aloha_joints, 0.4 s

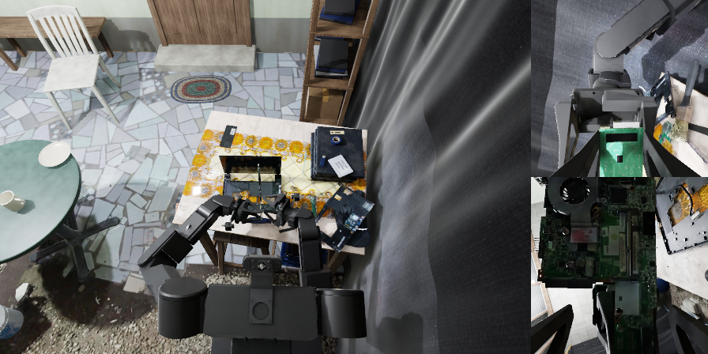R joints -12 -3 8 -111 -86 -50 57, 418 6 158, 42 89 -19, -28 -7 -96, 81. L joints 32 -30 -46 86 -37 -15 69, 377 32 155, -26 -96 7, -31 1 -95, 36. Camera -105 -28 1265, 51 3 -86, 4 -100 -2
[0.566, -0.529, -0.807, 1.500, -0.641, -0.269, 1.199, 0.36, -0.208, -0.050, 0.140, -1.935, -1.497, -0.868, 0.999, 0.81]

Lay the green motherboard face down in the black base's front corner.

[0.566, -0.529, -0.807, 1.500, -0.641, -0.269, 1.199, 0.00, -0.244, 0.011, 0.107, -2.080, -1.549, -1.031, 1.020, 1.00]
